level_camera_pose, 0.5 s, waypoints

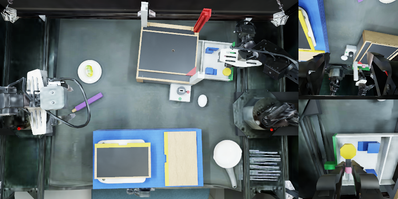R 338 771 201, 0 100 8, -99 -1 11, 11. L -208 556 34, 49 87 6, -12 0 99, 64. Camera 848, 2 100 8, 100 -2 0
R585693300500600508401499511011 L448639259549587506488500599064

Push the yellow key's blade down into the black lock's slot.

R560657281486588455401484500000 L448639259549587506488501599064
